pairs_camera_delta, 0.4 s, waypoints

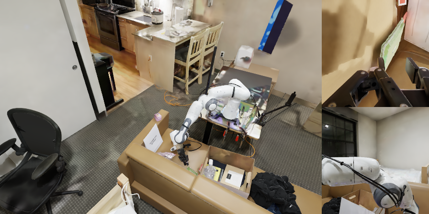R 248 559 1820, 38 92 -8, 46 -26 -85, 38. Camera 1680, 0 -75 -66

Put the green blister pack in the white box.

position x=+17 y=+44 z=-1 rotation rx=-0.1 ry=-1.6 rz=+0.0 grip=-1
